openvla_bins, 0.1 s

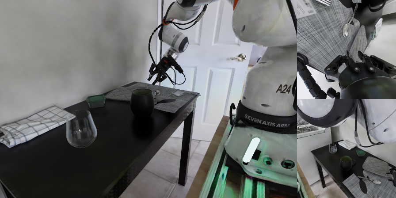R 20 -111 1005, -61 79 -4, -63 -52 -58, 38. Camera 334, 0 -93 -37

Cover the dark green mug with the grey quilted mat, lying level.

124 133 127 128 128 128 116
